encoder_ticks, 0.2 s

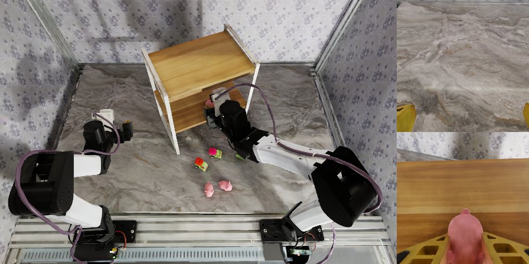R joints 39 88 49 16 14 6, 378 -50 180, 85 37 -38, 40 -92 -1, 21. L joints 1 88 22 40 2 -1, 380 321 69, 89 2 -45, 4 -100 2, 93. Camera -112 -4 852, 50 0 -86, -1 -100 -1
2494,3045,2601,2236,2209,2114,21,2065,3052,2294,2504,2067,2041,93

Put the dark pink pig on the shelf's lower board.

2486,3055,2602,2257,2205,2101,16,2065,3052,2294,2504,2067,2041,93
